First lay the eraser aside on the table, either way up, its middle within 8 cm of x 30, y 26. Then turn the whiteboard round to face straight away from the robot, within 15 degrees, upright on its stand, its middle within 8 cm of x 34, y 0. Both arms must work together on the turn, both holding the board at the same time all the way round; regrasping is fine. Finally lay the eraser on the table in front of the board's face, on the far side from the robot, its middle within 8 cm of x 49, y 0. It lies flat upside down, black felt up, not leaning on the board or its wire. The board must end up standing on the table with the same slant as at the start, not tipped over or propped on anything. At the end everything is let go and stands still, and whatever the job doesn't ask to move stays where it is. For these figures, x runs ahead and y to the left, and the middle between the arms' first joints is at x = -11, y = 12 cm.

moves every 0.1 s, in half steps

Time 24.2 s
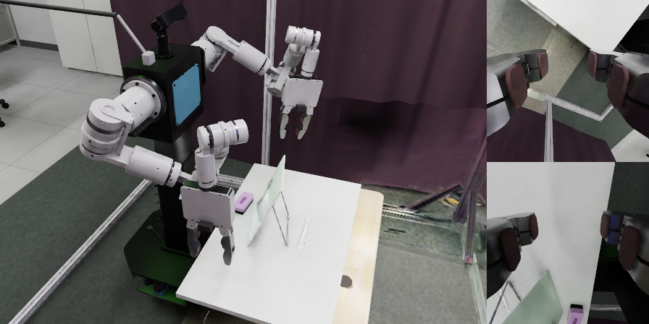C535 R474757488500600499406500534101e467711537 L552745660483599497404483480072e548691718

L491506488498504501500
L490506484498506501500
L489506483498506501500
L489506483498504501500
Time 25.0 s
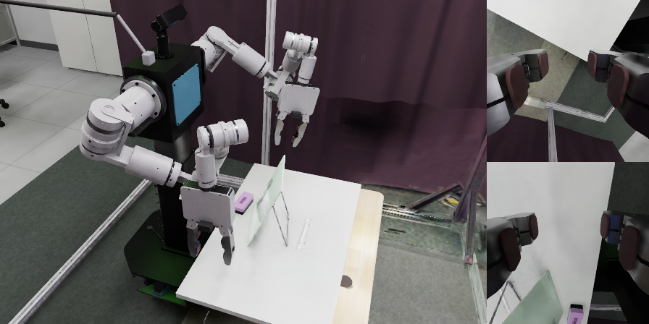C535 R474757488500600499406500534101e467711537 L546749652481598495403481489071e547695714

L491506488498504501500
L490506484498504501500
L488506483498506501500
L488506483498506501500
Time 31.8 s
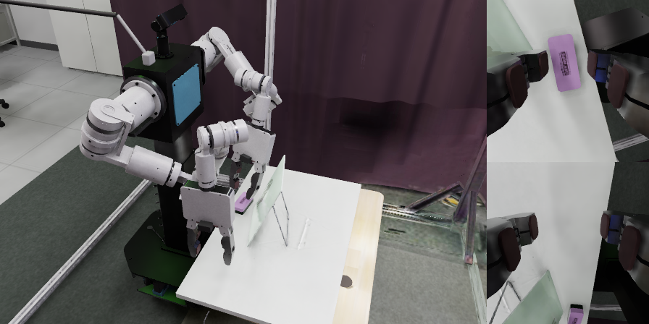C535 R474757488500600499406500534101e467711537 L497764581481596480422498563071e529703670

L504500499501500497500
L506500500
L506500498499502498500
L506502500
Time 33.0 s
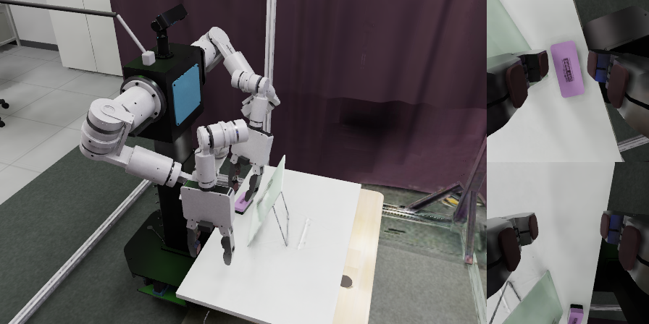C535 R474757488500600499406500534101e467711537 L497765578482596479424500565071e527703668

L505502502
L506502504
L508500504
L508500504
L503500503
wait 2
L501512502
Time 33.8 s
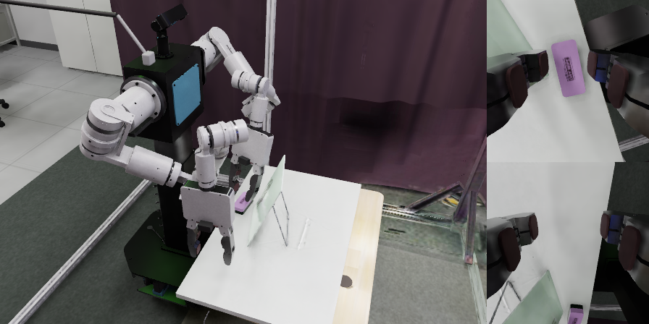C535 R474757488500600499406500534101e467711537 L497765578483596479424501565071e528703668

L501524502
L499526504
L498526505
L499528504
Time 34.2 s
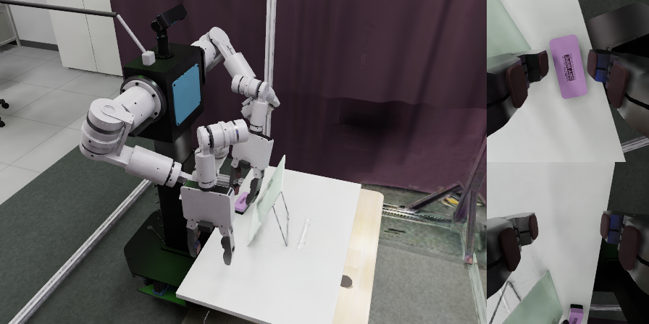C535 R474757488500600499406500534101e467711537 L498771579483596479424501565071e527706670

L499528504e482530502
L499528503e478532499
L494528500
L498526501
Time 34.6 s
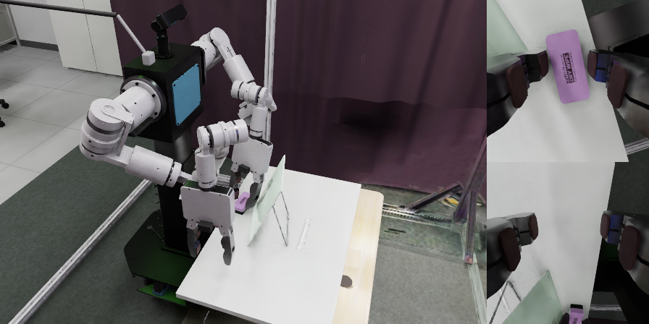C535 R474757488500600499406500534101e467711537 L497776579483596479424501565071e524711671

L499516503
L499504503502498499475
L500500500500498500475e490508495
L499500498500500500506e490510497
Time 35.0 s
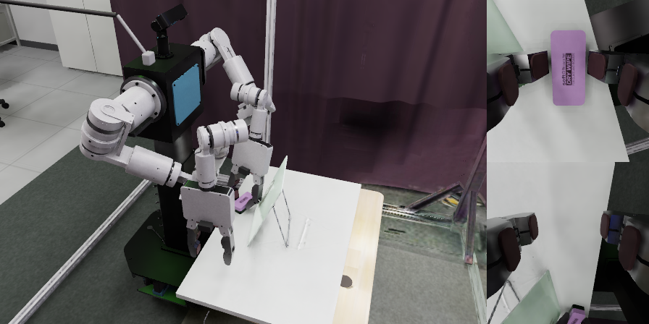C535 R474757488500600499406500534101e467711537 L497778579484596480424501565044e523713672

hold
hold
hold
hold
L500478500
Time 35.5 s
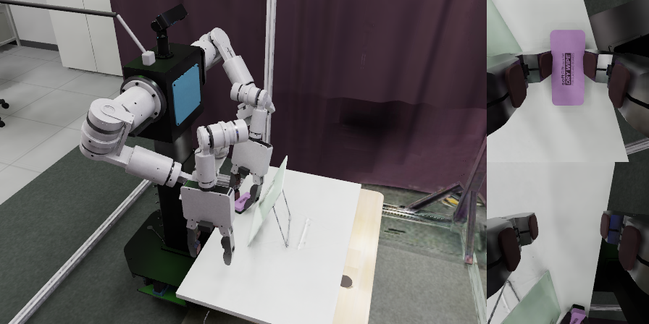C535 R474757488500600499406500534101e467711537 L497778579483596480424501565045e523713671

L500456500
L501446497
L501446497
L501470497
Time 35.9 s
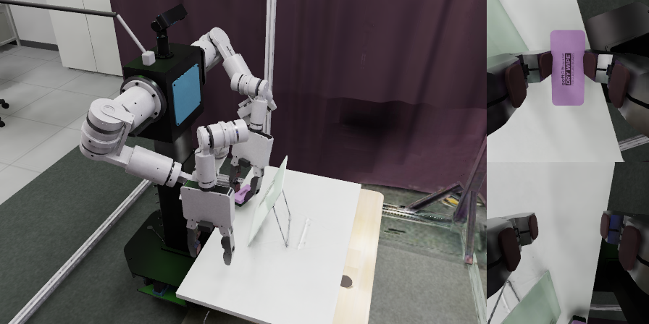C535 R474757488500600499406500534101e467711537 L498768579484597480424500565045e524708668

L499492498
hold
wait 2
L526502535505488502500e510508522
L571504604513466508500e528520560
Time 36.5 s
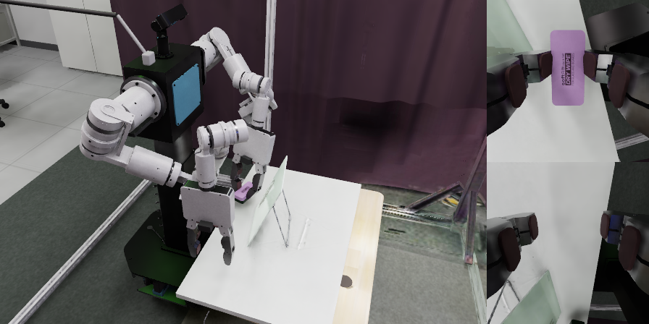C535 R474757488500600499406500534101e467711537 L499767582483597481422499562045e525708669

L579502614515462507500e530520566
L541500553507482502500e514508533
L510500509
hold
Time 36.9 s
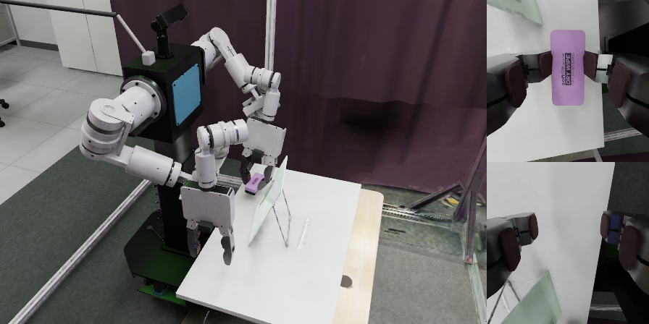C535 R474757488500600499406500534101e467711537 L510767597484597485412493547045e529710679

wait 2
L572506553506476494500e512508532
L701508663521430482500e532516588
L712502692522422479500e533514599
L597498599509462490500e516506551
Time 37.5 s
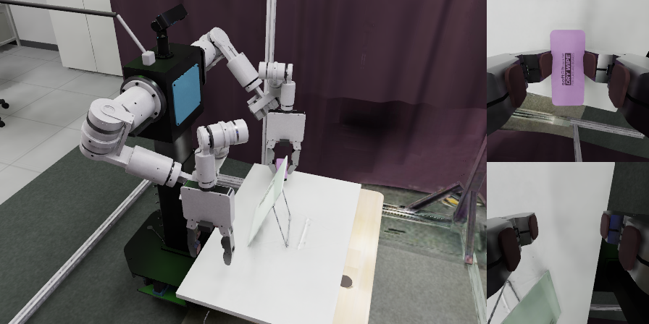C535 R474757488500600499406500534101e467711537 L542768624499600493400500509045e534712691

L518500521502494499500
hold
hold
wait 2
L500512500
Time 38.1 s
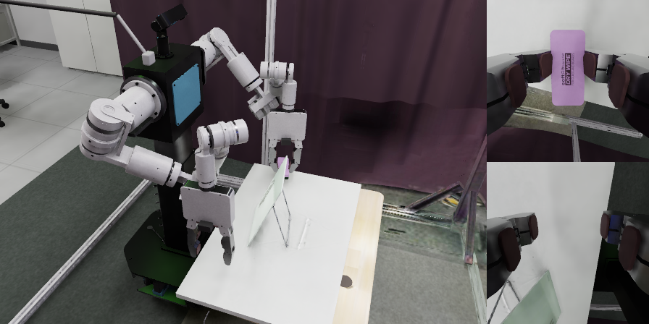C535 R474757488500600499406500534101e467711537 L543768625499600493400500508045e534713693

L500524500
L498520501
L498520501
L500526500
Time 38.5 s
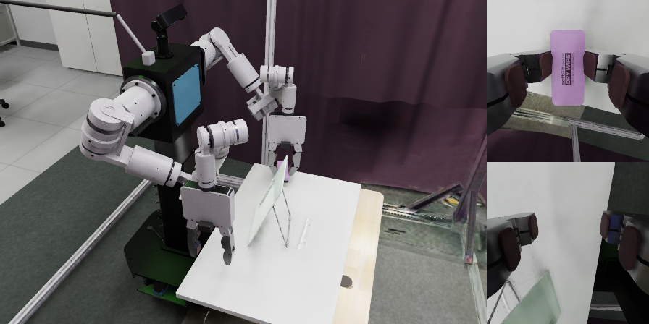C535 R474757488500600499406500534101e467711537 L543773625499600493400500508045e533715694

L501520502
L499520503
L498526501
L499520503
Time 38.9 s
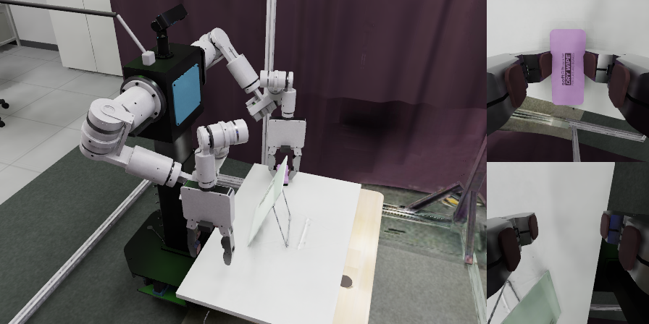C535 R474757488500600499406500534101e467711537 L543777625499600493400500508045e532717696

L501510502
L500506500e489512493
L498502501500500500540e488512491
L497498499500500500540
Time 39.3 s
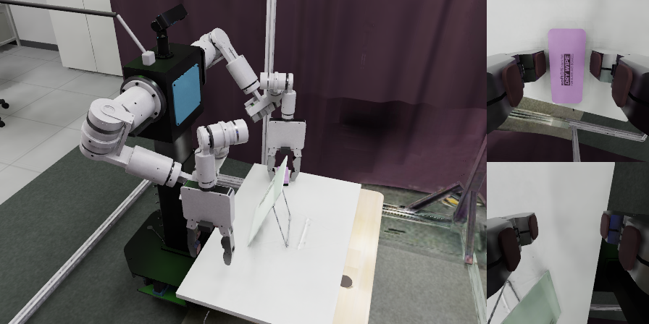C535 R474757488500600499406500534101e467711537 L543779626499600493400500508078e531718695

L500470500500500500530
L500444500500500500518
L502436495497500499505
L501436497
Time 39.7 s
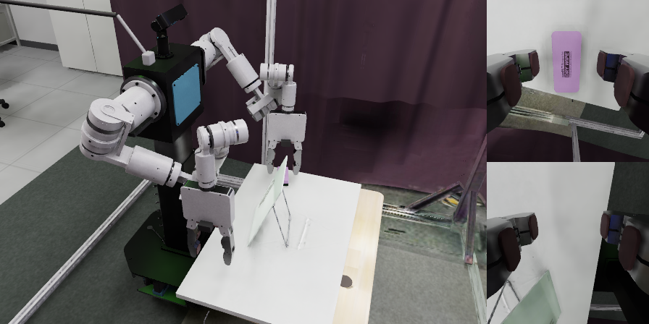C535 R474757488500600499406500534101e467711537 L543768626499600493400500508100e532715692

L501462497
L501490496
L500500500
hold
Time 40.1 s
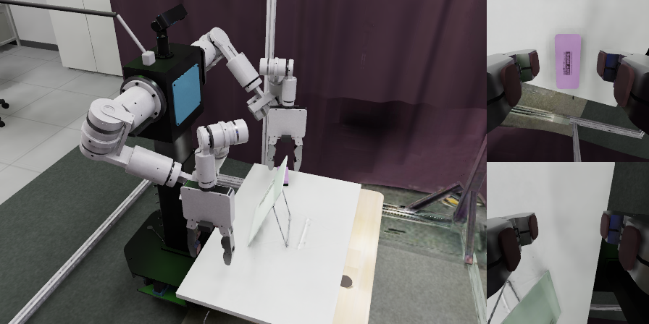C535 R474757488500600499406500534101e467711537 L543765626500600492400500508100e533712690

hold
hold
hold
hold
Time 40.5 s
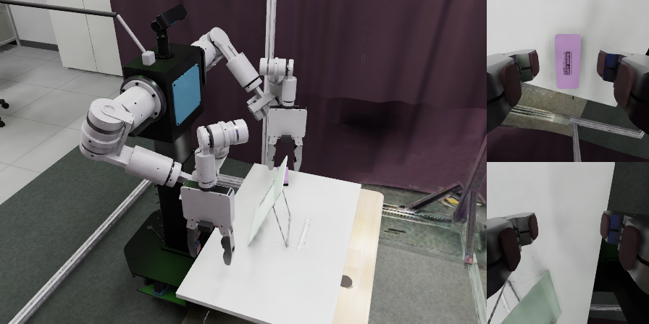C535 R474757488500600499406500534101e467711537 L543765626500600492400500508100e533712690

hold
hold
hold
hold
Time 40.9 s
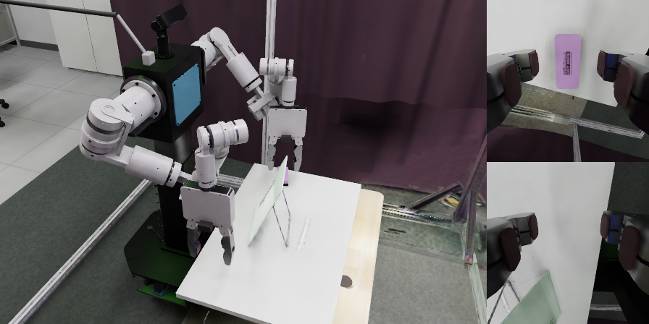C535 R474757488500600499406500534101e467711537 L543765626500600492400500508101e533712690

hold
hold
hold
hold
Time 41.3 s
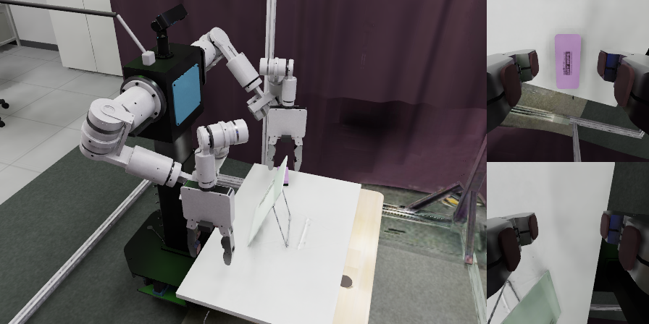C535 R474757488500600499406500534101e467711537 L543765626500600492400500508102e533712690

hold
hold
hold
hold
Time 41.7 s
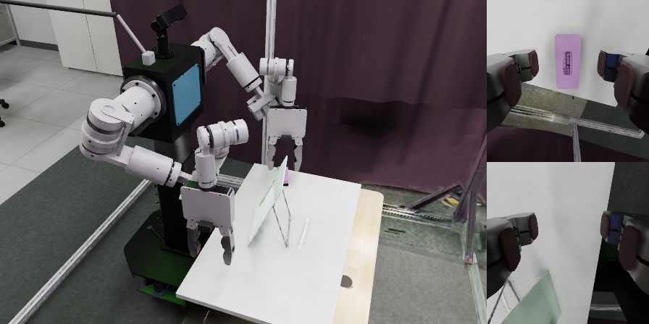C535 R474757488500600499406500534101e467711537 L543765626500600492400500508101e533712690

hold
hold
hold
hold
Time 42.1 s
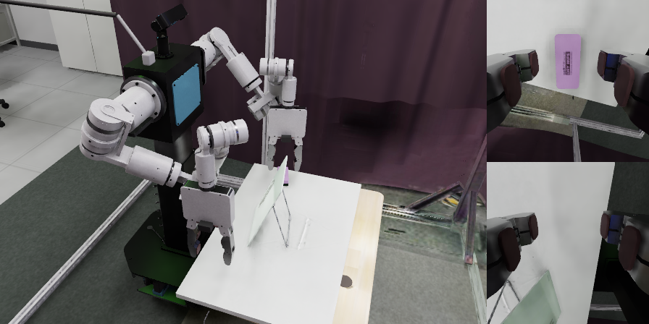C535 R474757488500600499406500534101e467711537 L543765626500600492400500508102e533712690

hold
hold
hold
hold
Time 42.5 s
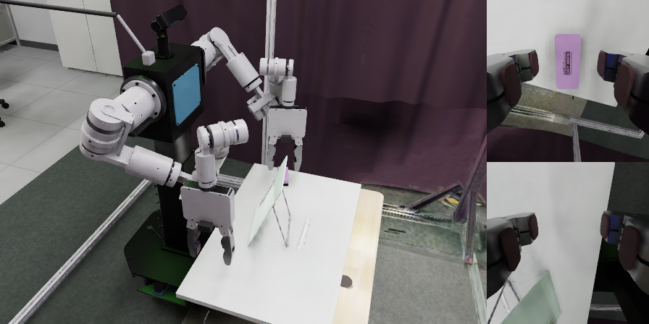C535 R474757488500600499406500534101e467711537 L543765626500600492400500508101e533712690

hold
hold
hold
hold
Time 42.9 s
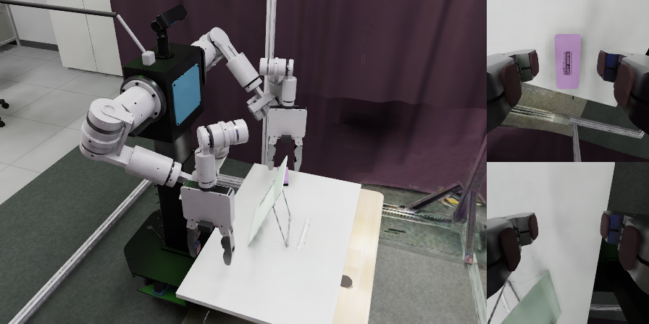C535 R474757488500600499406500534101e467711537 L543765626500600492400500508101e533712690

hold
hold
hold
hold
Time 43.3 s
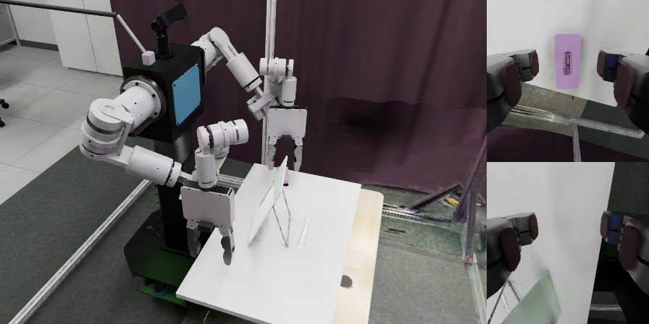C535 R474757488500600499406500534101e467711537 L543765626500600492400500508100e533712690

hold
hold
hold
hold
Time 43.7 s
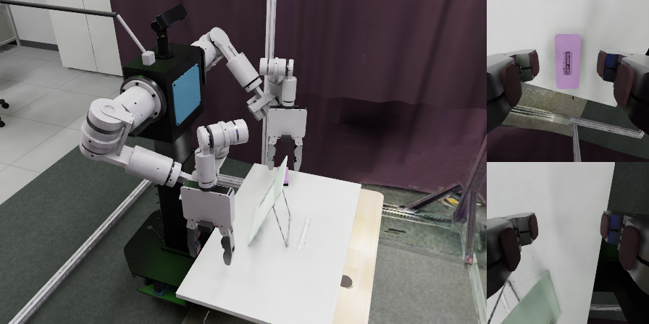C535 R474757488500600499406500534101e467711537 L543765626500600492400500508100e533712690

hold
hold
hold
hold
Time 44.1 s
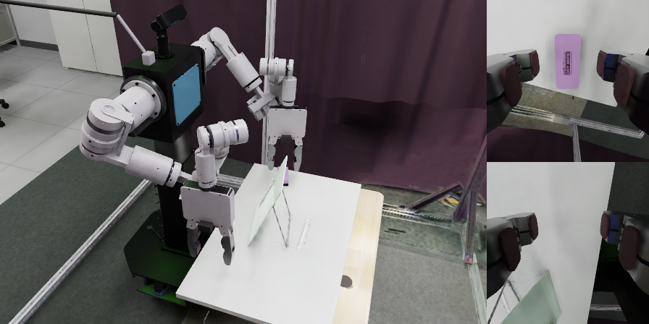C535 R474757488500600499406500534101e467711537 L543765626500600492400500508100e533712690

hold
hold
hold
hold
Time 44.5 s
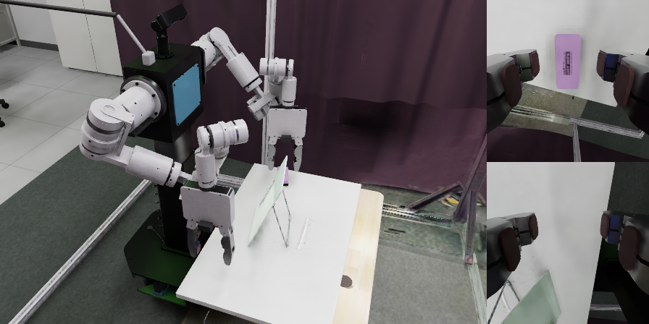C535 R474757488500600499406500534101e467711537 L543765626500600492400500508100e533712690

hold
hold
hold
hold
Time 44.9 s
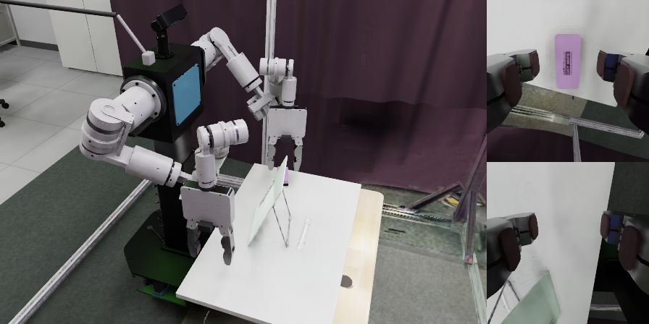C535 R474757488500600499406500534101e467711537 L543765626500600492400500508100e533712690

hold
hold
hold
hold
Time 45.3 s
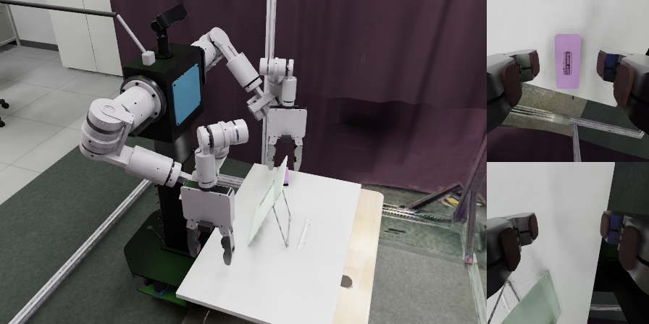C535 R474757488500600499406500534101e467711537 L543765626500600492400500508100e533712690

hold
hold
hold
hold
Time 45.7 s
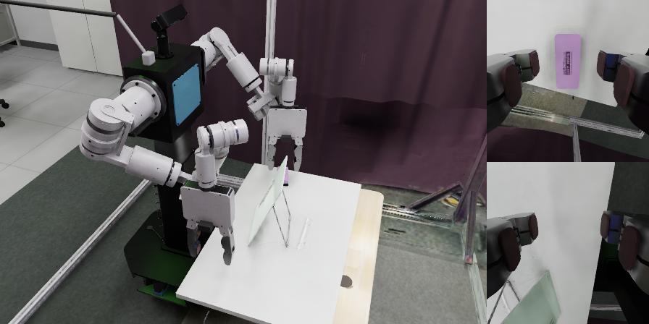C535 R474757488500600499406500534101e467711537 L543765626500600492400500508101e533712690

hold
R495500491496504501500e499502498
R475498466488514507500e495512491
R446492432478528514500e488522479
